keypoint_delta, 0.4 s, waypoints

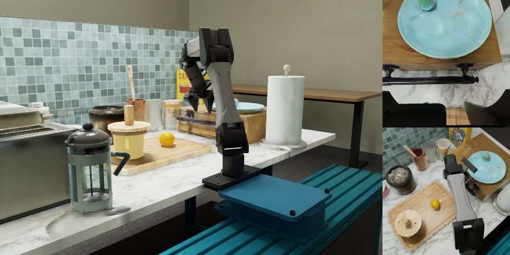R 45 204 1408, 40 82 40, 71 -1 -71, 74. Camera 347, 0 19 98, 100 0 0

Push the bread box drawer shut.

R500501500500501500501500500
